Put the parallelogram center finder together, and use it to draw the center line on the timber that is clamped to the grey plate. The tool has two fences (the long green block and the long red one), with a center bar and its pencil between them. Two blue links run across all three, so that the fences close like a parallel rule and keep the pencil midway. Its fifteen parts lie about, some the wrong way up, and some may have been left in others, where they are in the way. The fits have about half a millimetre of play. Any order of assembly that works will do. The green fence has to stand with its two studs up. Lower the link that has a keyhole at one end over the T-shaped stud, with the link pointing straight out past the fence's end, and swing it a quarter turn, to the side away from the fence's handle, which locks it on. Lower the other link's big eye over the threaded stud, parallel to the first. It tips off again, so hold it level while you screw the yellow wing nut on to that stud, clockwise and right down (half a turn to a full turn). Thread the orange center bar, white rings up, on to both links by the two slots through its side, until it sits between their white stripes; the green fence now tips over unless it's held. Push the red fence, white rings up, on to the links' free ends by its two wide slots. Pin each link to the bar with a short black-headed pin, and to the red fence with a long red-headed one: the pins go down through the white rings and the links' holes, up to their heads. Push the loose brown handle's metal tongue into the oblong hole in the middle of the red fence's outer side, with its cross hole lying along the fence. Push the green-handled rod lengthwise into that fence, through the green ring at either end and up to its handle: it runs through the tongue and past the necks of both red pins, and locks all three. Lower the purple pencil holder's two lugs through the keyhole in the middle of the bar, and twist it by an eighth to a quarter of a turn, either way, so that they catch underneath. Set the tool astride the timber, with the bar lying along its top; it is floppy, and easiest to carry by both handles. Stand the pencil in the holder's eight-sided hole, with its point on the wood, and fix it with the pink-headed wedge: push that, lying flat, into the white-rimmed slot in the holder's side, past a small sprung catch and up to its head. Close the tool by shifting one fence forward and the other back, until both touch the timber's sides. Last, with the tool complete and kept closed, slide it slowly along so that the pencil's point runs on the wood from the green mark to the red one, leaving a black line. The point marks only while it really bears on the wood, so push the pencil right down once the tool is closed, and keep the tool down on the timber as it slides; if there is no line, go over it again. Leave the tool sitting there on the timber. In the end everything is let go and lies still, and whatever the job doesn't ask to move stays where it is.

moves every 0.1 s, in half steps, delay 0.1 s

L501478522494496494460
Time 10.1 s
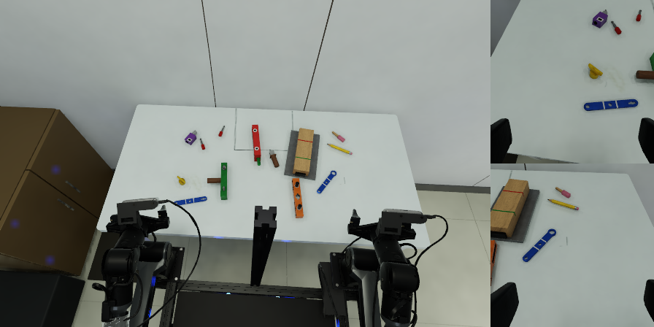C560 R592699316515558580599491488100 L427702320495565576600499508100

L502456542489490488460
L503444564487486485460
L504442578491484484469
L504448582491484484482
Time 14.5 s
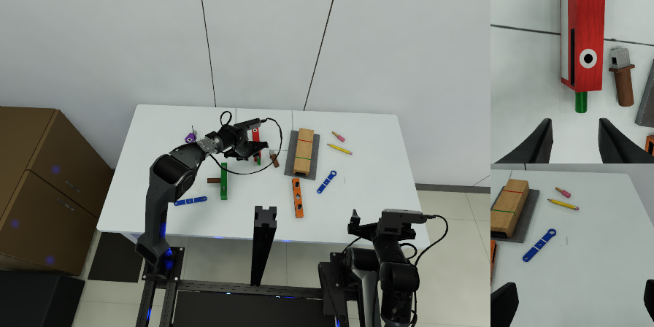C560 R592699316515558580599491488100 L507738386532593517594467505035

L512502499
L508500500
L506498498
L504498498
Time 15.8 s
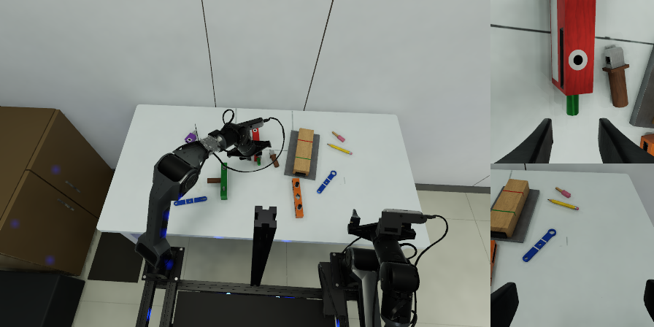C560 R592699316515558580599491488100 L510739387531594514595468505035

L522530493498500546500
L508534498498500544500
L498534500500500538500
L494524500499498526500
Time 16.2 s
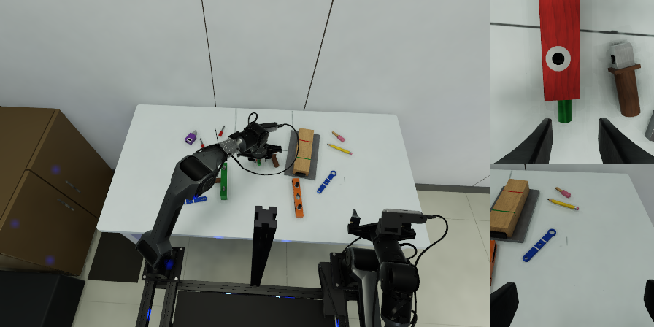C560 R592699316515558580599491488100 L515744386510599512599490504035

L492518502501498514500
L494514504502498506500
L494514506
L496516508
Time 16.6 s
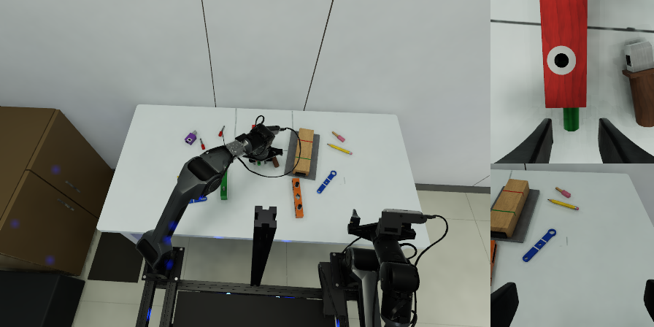C560 R592699316515558580599491488100 L514747386502599510600498504035

L496520508
L496516508
L496514508
L494514506
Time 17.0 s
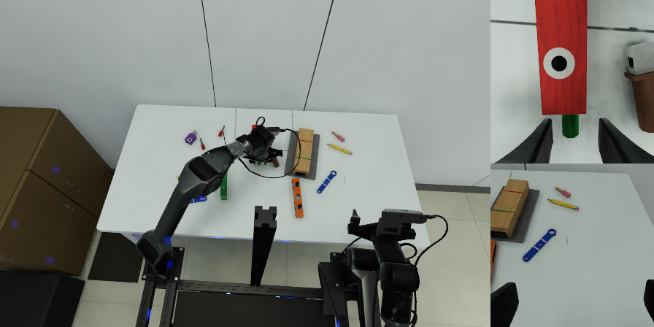C560 R592699316515558580599491488100 L514749386502599510600498504035

L494512506
L494508506504498502495
L494506506504498502495
L494506506
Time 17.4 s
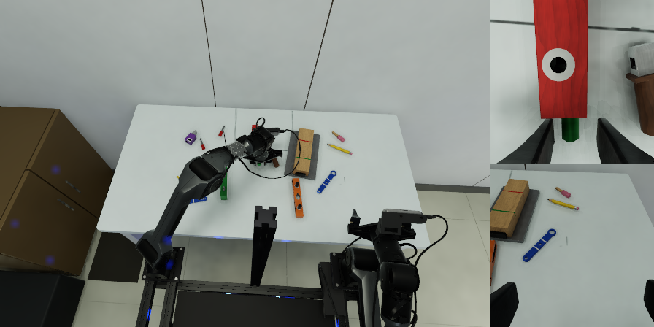C560 R592699316515558580599491488100 L514750386502599511600498504032

L494506506
L496506506
L496504504
L498502502500500502494
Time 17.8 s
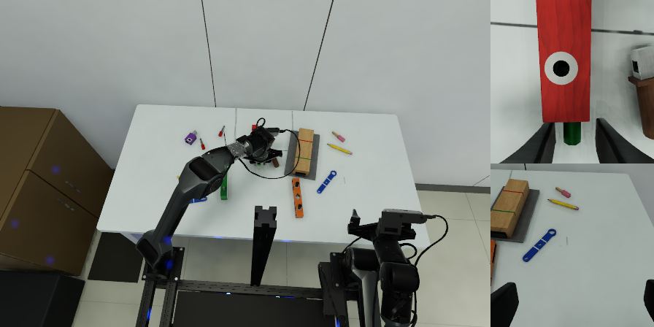C560 R592699316515558580599491488100 L514751387501599512600498504031

L498500502500500500494
hold
hold
hold
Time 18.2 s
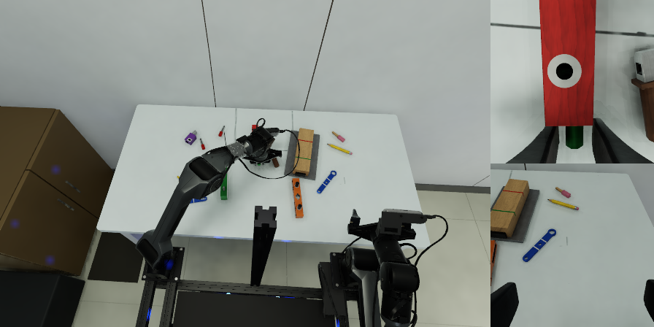C560 R592699316515558580599491488100 L513751387501599512600499504026

hold
L502498500500500500474
L502498500500500500474
L502498500500500500488
L502498500500500500488
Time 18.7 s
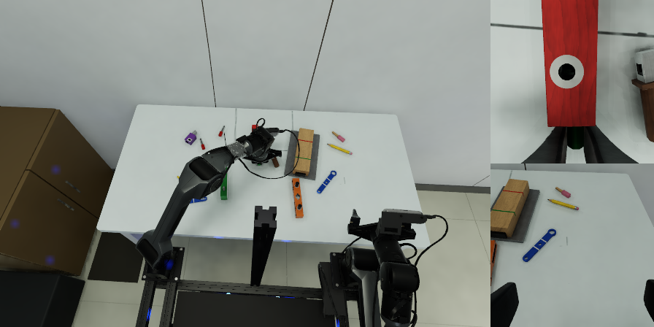C560 R592699316515558580599491488100 L513751387501599512600499504012

L502498500500500500488
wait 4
L501500488
L503502476
L504502460
L505502448
L505502444
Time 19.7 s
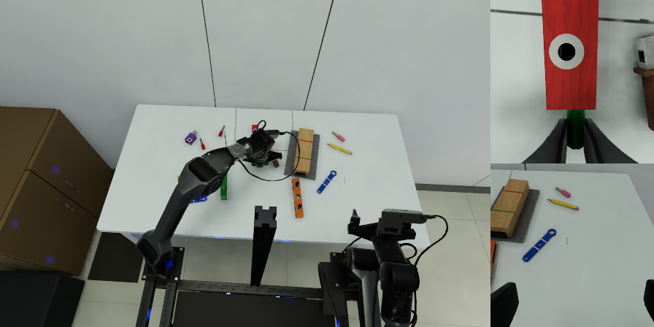C560 R592699316515558580599491488100 L514751384500599511600499505012

L505502448
L506502456
L505502470
L503502476
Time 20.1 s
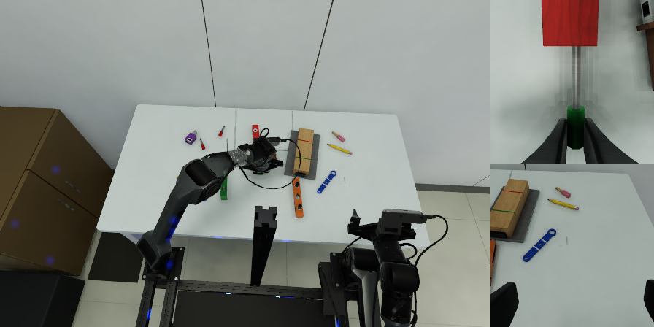C560 R592699316515558580599491488100 L514751376500599511600500505012

L503500478
L503502476
L503502476
L501502478
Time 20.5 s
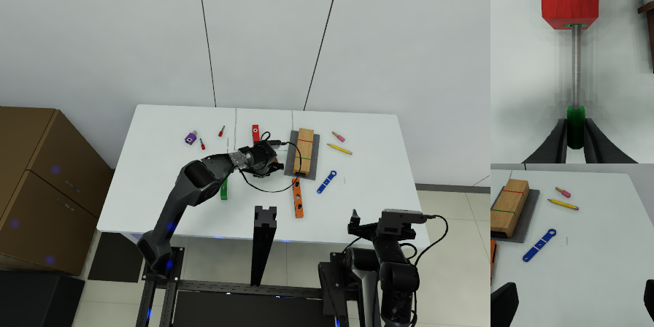C560 R592699316515558580599491488100 L514751373500599512600499505012

L501500478
L501500480
L501500484
L501500488
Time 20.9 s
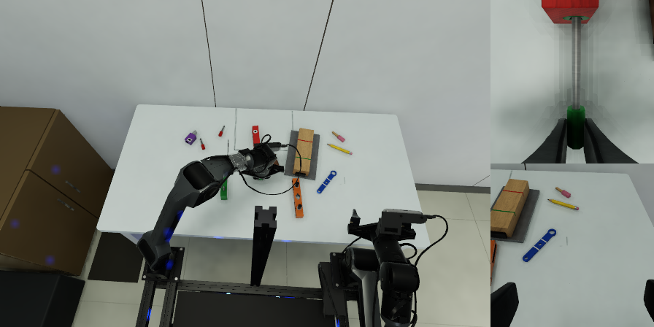C560 R592699316515558580599491488100 L514751371500599512600499505012

L502500492
L502500492
L502500494
hold
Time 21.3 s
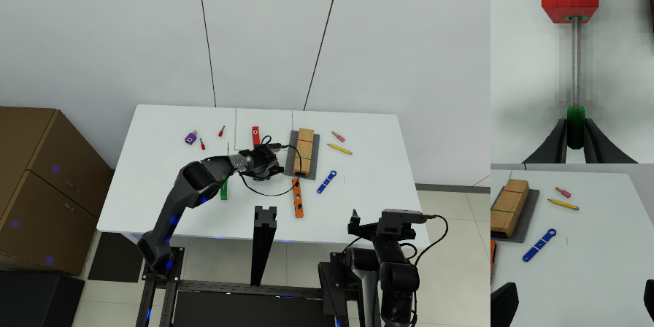C560 R592699316515558580599491488100 L514751370500599512600499505012

hold
hold
hold
L501500486
L501502472
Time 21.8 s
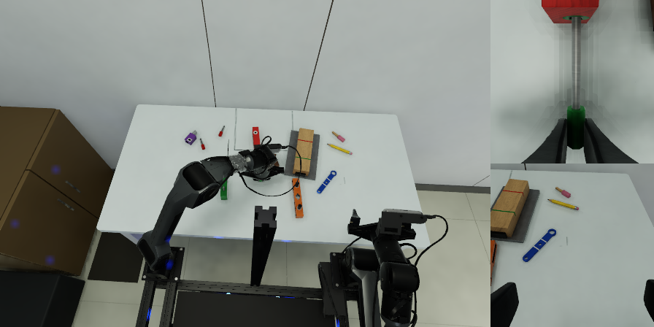C560 R592699316515558580599491488100 L514751369500599512600499505012

L502502454
L503504444
L503504440
L503502440498500500490
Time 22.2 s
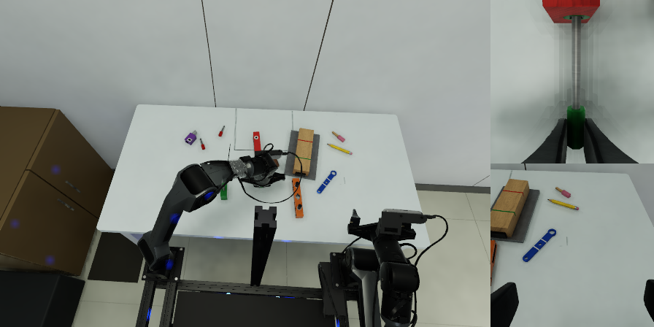C560 R592699316515558580599491488100 L515751362501599512600499504012

L500502460
L500502464
L500504466
L500504464
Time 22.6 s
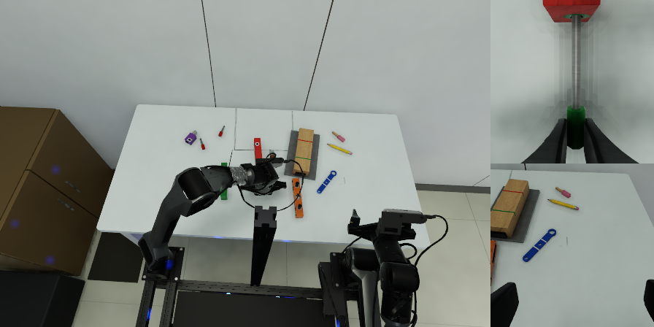C560 R592699316515558580599491488100 L515751354501599512600499503012

L499504474
L499504478
L499504480
L499504480
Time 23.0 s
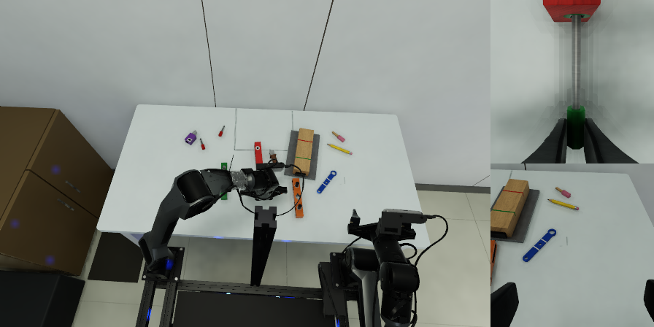C560 R592699316515558580599491488100 L516751350501599512600499504012

L497504480
L497504480
L497504480
L497504484
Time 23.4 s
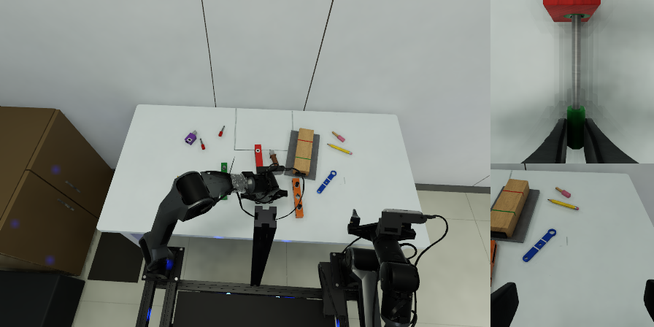C560 R592699316515558580599491488100 L516751347501599512600498504012

L498504490
L498502496
L498504498
L496502498
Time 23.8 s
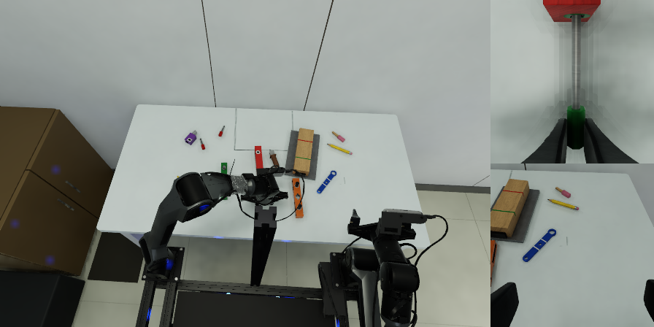C560 R592699316515558580599491488100 L516751345501599512600498504012

L496502498
L496504498
L496502498
L498502500
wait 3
R501476516492504506460
R504450534487508513460
R507428562481512519463
R508420584479516521482
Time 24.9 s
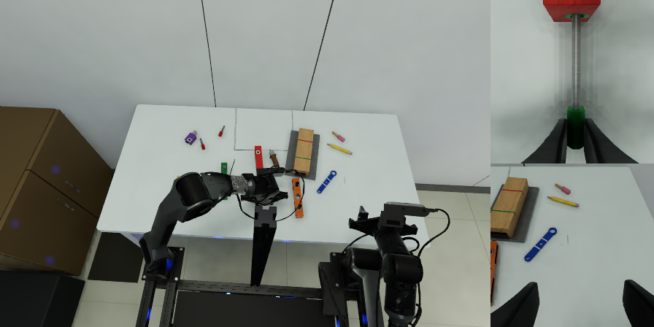C560 R592695319514563576599495486061 L516751345501599512600498504012

R511434594481516517494
R514450591485514513500
R514464583486514511500
R504476584488508511500
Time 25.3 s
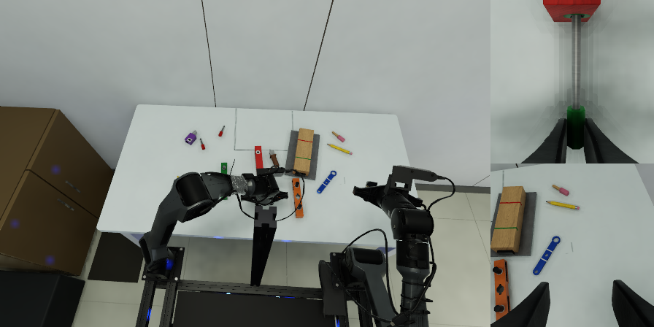C560 R594685333513574566597502478049 L516751345501599512600498504012

R494484588488506511500
R492488582488502509500
R474500573488494505500
R457510564488486503500
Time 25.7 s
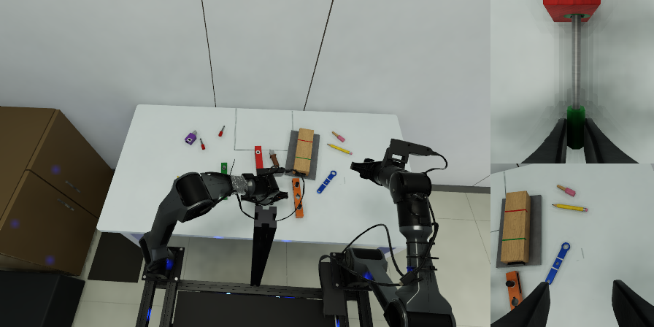C560 R592684346509580559597507475049 L516751345501599512600498504012

R445518557488482505500
R442522553488484503500
R438526549488482501500
R436526547488484501500
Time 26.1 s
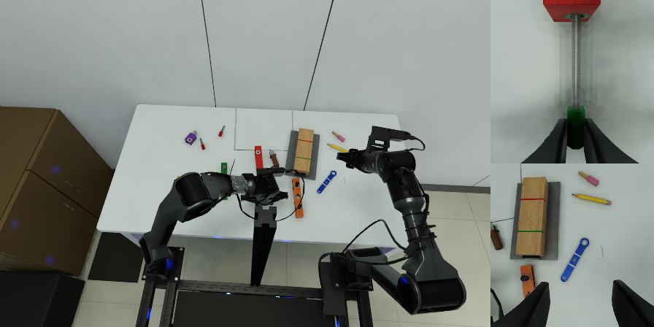C560 R583688355501586551598508484049 L516751345501599512600498504012

R436528545488484499500
R436530545488486497500
R438530543490486496500
R438532541490488496500
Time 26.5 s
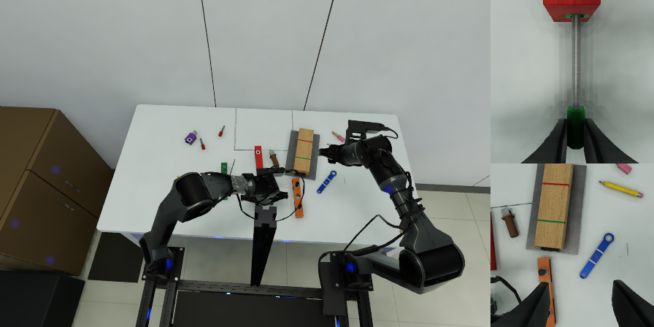C560 R571694361496591542599508492049 L516751345501599512600499504012

R436532541490488496500
R436532539492488496500
R436534539492490494500
R434536539494490494500
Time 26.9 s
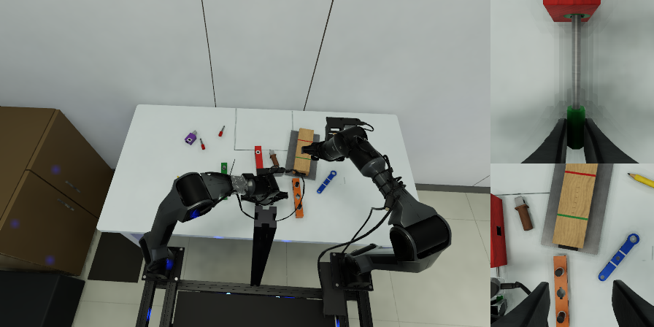C560 R560701366494594534600506499049 L516751345501599512600499504012

R436536539494492494500
R438538539494492496500
R436538539496494496500
R438536537496494496500
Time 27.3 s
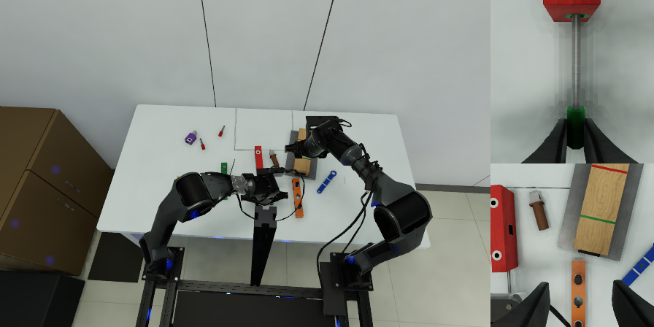C560 R549708371495596528600504503049 L516751345501599512600499504012

R436538535498496496500
R434540537498496496500
R436540535
R436540535500496496500
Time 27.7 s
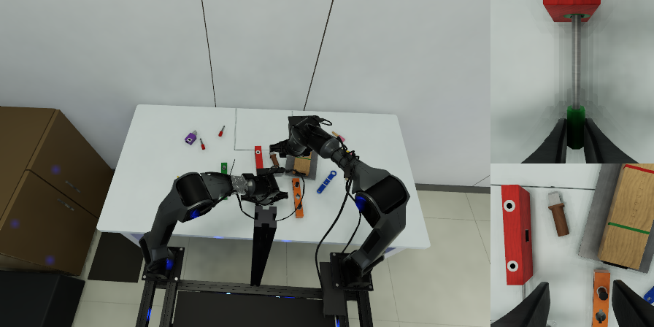C560 R538716376496597524600503506049 L516751345501599512600499504012

R436540535
R438540535
R440540535
R446538533
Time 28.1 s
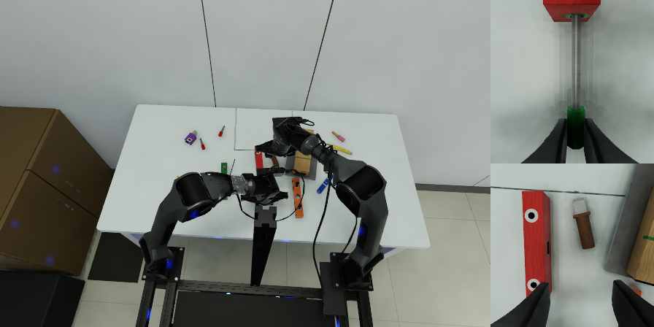C560 R527724381497597523600502507049 L516751345501599512600499504012

R451532528
R459526524
R475514519
R481510517504502500500
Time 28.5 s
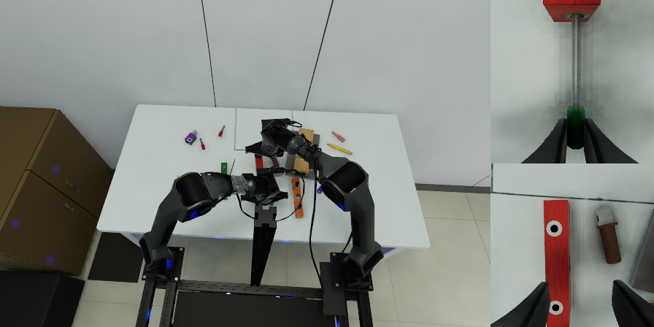C560 R519730384497597522600501507049 L516751345501599512600499504012

R483508517
R483510515
R483510513
R485508513504502500500
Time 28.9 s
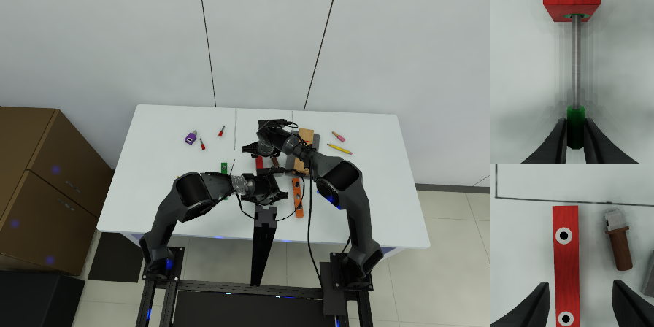C560 R517732386497597523600502505049 L516751345501599512600499504012

R485506513
R487506513
R489504513
R492502510
